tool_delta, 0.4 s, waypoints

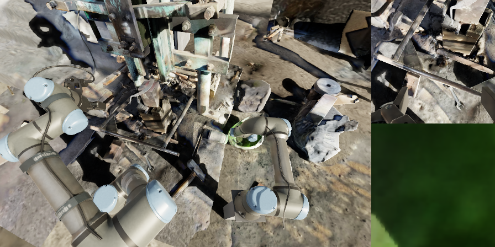R 557 1476 778, 0 100 -1, 64 -1 -77, 58. L -445 626 497, 1 89 45, 100 -2 2, 88. Camera 1502, -1 84 55, 100 1 0

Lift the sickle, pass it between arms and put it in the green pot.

R504519357503522495501
